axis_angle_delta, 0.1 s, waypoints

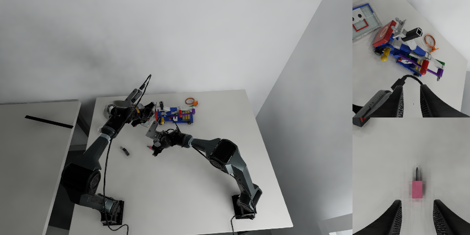R 303 108 51, 21 45 -87, 90 -43 0, 36. L 373 116 252, 57 -36 -73, 35 -70 62, 21. Camera -187 15 1029, 57 -2 -82, -4 -100 -1

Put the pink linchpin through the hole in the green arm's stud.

right position: 0.0 0.2 -0.4; rotation: 0.15 0.32 -0.93 1.1; gripper: 3.2
left position: 0.0 -0.1 0.1; rotation: 0.44 0.87 0.23 0.2; gripper: 2.1
